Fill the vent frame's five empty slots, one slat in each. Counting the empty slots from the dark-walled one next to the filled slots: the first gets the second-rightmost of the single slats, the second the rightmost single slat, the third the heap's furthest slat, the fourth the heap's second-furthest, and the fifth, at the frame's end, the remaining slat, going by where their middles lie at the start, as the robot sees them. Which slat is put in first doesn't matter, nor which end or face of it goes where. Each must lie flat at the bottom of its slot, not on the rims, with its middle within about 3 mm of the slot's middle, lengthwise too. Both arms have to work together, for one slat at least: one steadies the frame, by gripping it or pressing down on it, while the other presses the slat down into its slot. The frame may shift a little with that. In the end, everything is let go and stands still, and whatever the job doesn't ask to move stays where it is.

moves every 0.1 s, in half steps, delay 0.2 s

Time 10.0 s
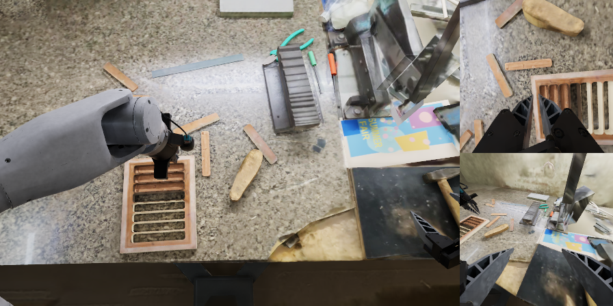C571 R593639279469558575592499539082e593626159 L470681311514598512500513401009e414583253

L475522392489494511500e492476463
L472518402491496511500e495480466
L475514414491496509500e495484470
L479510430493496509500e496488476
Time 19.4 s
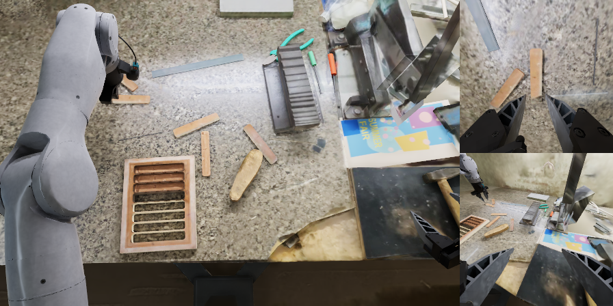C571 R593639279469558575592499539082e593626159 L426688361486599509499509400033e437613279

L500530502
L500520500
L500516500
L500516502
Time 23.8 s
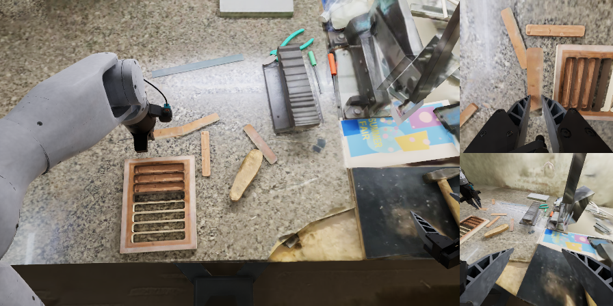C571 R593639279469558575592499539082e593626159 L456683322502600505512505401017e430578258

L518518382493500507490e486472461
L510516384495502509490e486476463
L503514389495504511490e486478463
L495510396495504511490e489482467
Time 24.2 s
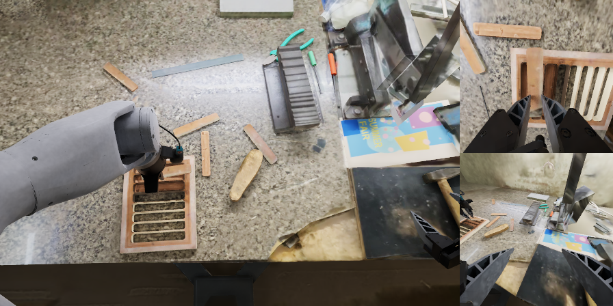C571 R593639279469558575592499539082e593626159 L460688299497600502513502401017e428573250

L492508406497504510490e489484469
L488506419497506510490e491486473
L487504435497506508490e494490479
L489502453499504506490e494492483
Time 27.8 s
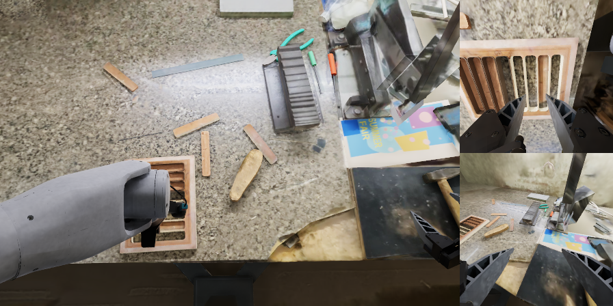C571 R593639279469558575592499539082e593626159 L460687281488599502502502400034e430567243

L567494584504528496500e539522548
L577494589506532495500e544526552
L587496588503536494500e546532554
L593498585502538496500e548540555
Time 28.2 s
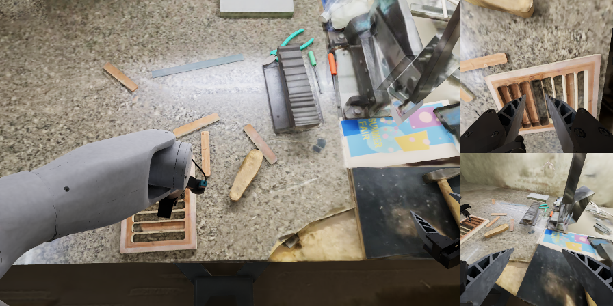C571 R593639279469558575592499539082e593626159 L471685296492600506484505401034e436570250

L597498581502538498500e552546555
L600500574502540498500e554550553
L597500566502540498500e553554549
L593502559500536500500e553558545
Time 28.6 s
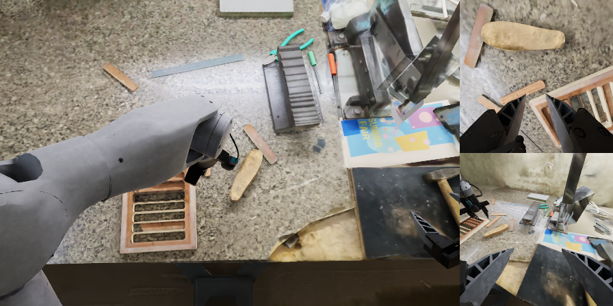C571 R593639279469558575592499539082e593626159 L492684315497599510454507411034e447580262

L588502551500534502500e554562541
L581504546500532502500e552564535
L570504539500528504500e549562527
L558506534500524504500e548562521
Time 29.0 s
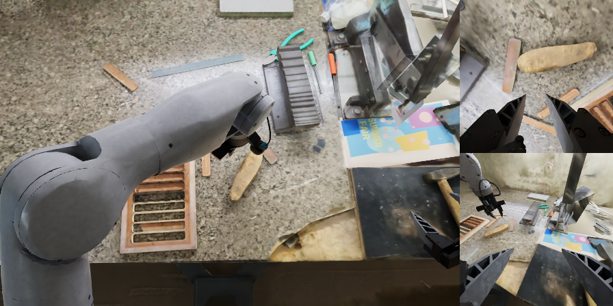C571 R593639279469558575592499539082e593626159 L507684325498599511435507424034e456590269

L549508527500520504500e544558516
L536508522499514506500e539554512
L528508517499512506500e537550508
L522510514498510504500e531540505
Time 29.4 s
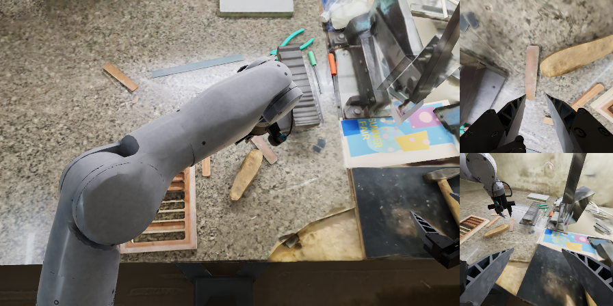C571 R593639279469558575592499539082e593626159 L518684333495599512422503437034e466602273

L513508509498506504500e524532502
L507506505498504504500e516524500
L506504501e510514501
L504504500e504506500
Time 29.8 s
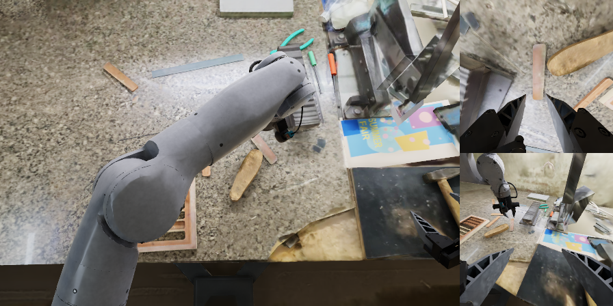C571 R593639279469558575592499539082e593626159 L521685335492599512419500441034e471609274

hold
hold
hold
hold
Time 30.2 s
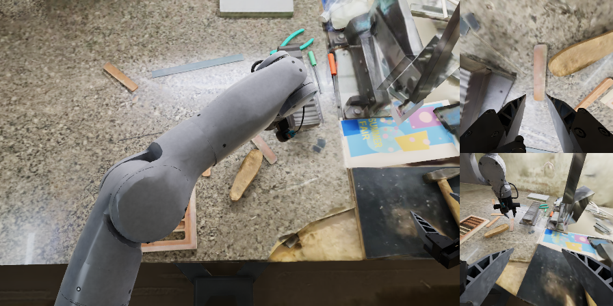C571 R593639279469558575592499539082e593626159 L521686335492599511419500441034e472611274

L496512498
L492524499
L488528499
L488528501500502500500
L490528501
L492520499
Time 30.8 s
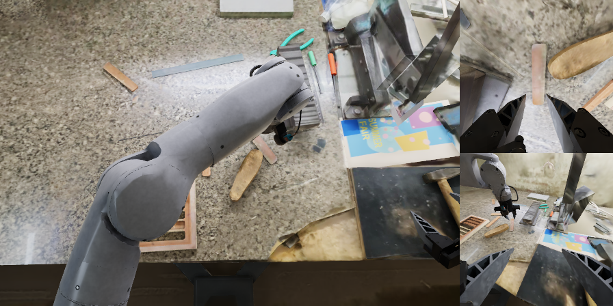C571 R593639279469558575592499539082e593626159 L520691335492599511418500442034e471612275

L494516501
L496518502
L496516502
L496510500
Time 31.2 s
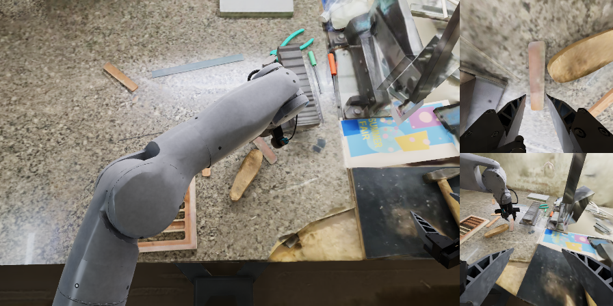C571 R593639279469558575592499539082e593626159 L519694335492599511418500443034e470613275

L498504502500498500476
L498502502500500500476
L498502502500500502486
L498502500500500502493
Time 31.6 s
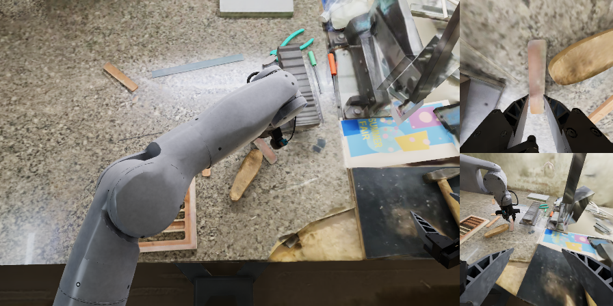C571 R593639279469558575592499539082e593626159 L519696335493599511418500442017e470614276

L498502500500500500493
L496502500500500500493
L496488500
L498474500
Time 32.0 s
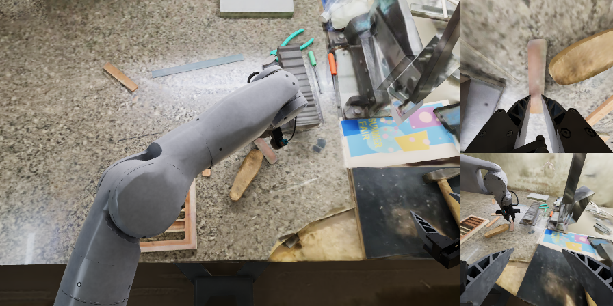C571 R593639279469558575592499539082e593626159 L519696335492599511418500443017e470613276

L498454500
L496440498
L485432491
L478430486
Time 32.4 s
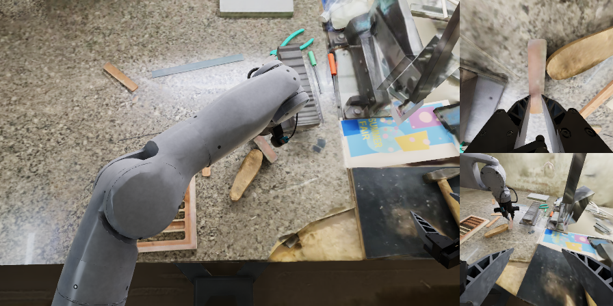C571 R593639279469558575592499539082e593626159 L519688334492599511418499443017e469609275

L483456492
L494484499
hold
hold
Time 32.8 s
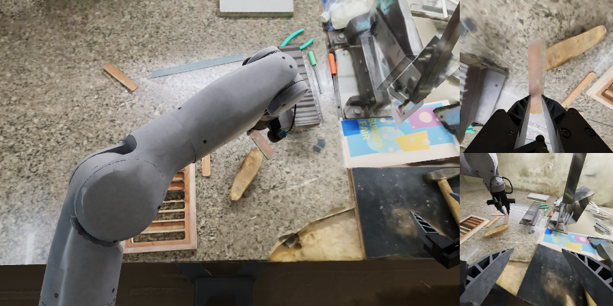C571 R593639279469558575592499539082e593626159 L516680333492599511418500443017e465603274

hold
L500498498e496496498
L495500494502496498490e492488497
L489502489502492496490e483476494
L474506485500488496490e475466491
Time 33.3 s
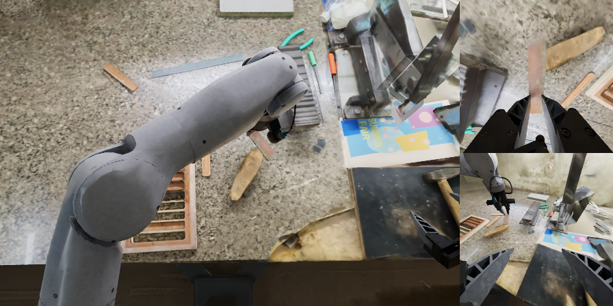C571 R593639279469558575592499539082e593626159 L516680332493599511418500442017e464602274

L460508480500484496490e469458487
L445510473500478498490e460450482
L428512467500472498490e455444474
L414514461500466498490e451440469
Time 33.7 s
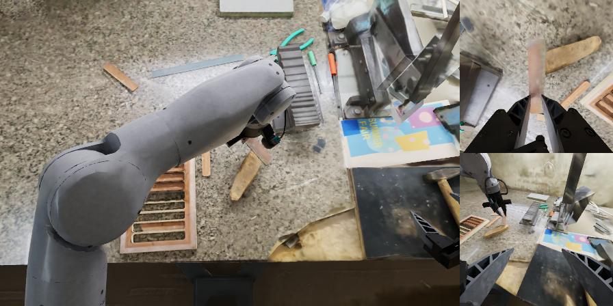C571 R593639279469558575592499539082e593626159 L510682327496599510427504432017e458594271

L397514454500458500490e448438461
L386514447500454500490e447440455
L377516438498452502490e447444451
L374516431498450504490e447450449
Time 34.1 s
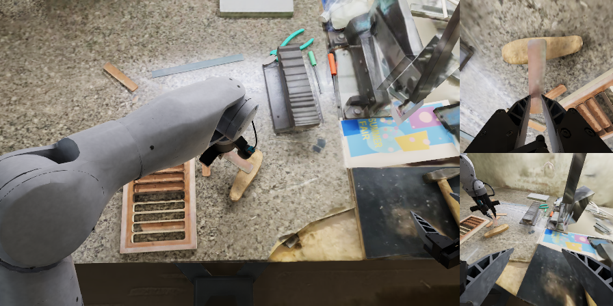C571 R593639279469558575592499539082e593626159 L495685319496600508446505416017e449584265

L377514422499450506490e450454447
L387512415497452506490e452460447
L399510414497456506490e456468448
L413510418497462506490e463474454
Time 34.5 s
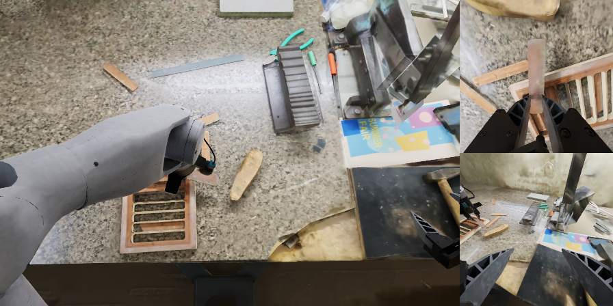C571 R593639279469558575592499539082e593626159 L468688302491599504484503401017e438573254

L432508427497470506490e470480461
L452506443496478504490e477486470
L472502465498486502490e486492481
L487500487e495496492
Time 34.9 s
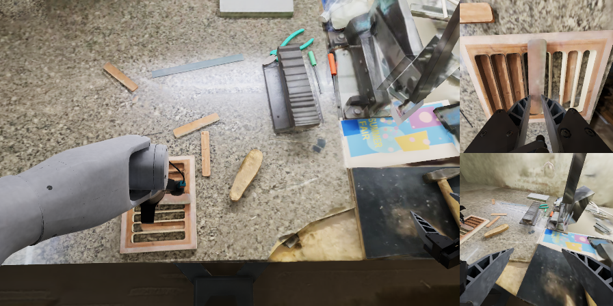C571 R593639279469558575592499539082e593626159 L455690288487599500505501400017e432569247

L496500498
hold
hold
hold
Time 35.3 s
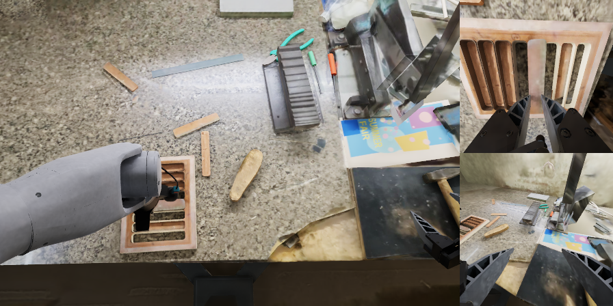C571 R593639279469558575592499539082e593626159 L453690285486599499509500400017e431568245

L498504500
L500508500
L500510498
L500508498
L500504498498502500514
L500502498498502500507
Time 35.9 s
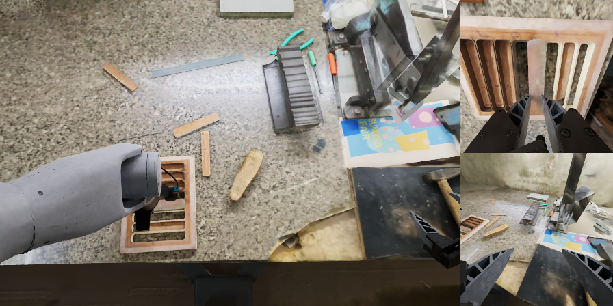C571 R593639279469558575592499539082e593626159 L453692285486599499509501400017e431569246

hold
hold
hold
hold
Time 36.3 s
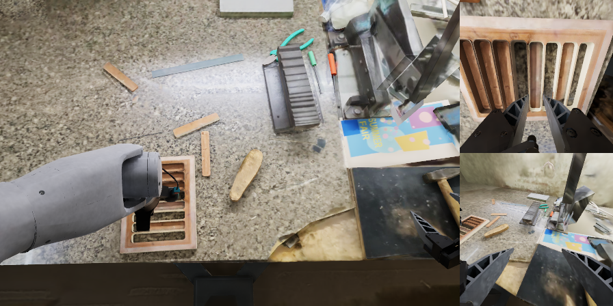C571 R593639279469558575592499539082e593626159 L453692285486599499509500400024e431569246

hold
L500488500
L500476502
L497460510502500500511
L497450514502500500511
L499466514502498500506
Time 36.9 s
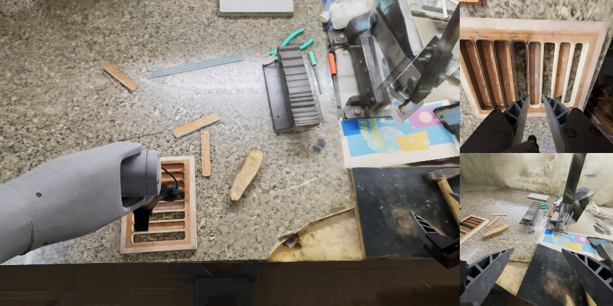C571 R593639279469558575592499539082e593626159 L452688285486599498508499400028e431568244

L499488508
hold
hold
hold
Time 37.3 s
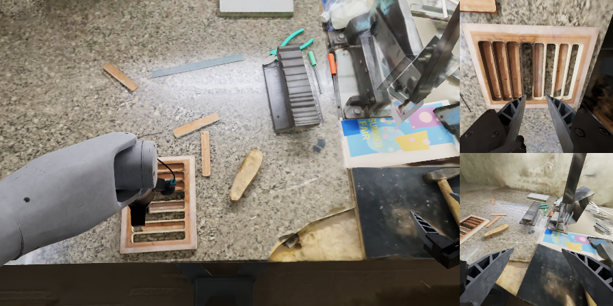C571 R593639279469558575592499539082e593626159 L452684287486599498509500400034e431566241

hold
L501500506e498500500
L502500520504502498500e501504506
L504502542505504493500e504508516
L503504564505504491500e507512527
L498506583507504493500e510518537
L494508597509506493500e510524543
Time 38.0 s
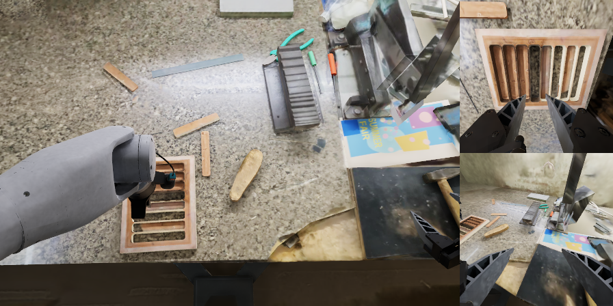C571 R593639279469558575592499539082e593626159 L453684293489599501507502400034e431567243

L489510608509508493500e513530549
L480510617510512495500e515534553
L472510623512514497500e516540555
L465510624512516501500e516544555
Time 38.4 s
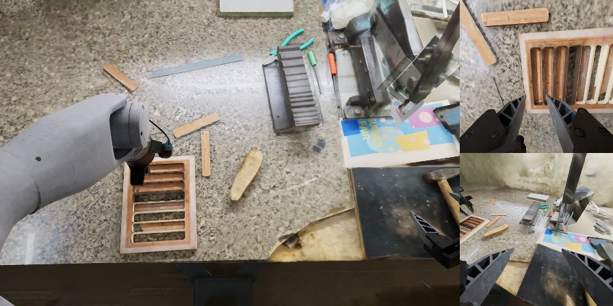C571 R593639279469558575592499539082e593626159 L452685313495600508501508400034e433572252

L458510621510520503500e518550554
L454510615511522507500e519554552
L449508610511524511500e519558550
L452508599507528513500e519562548
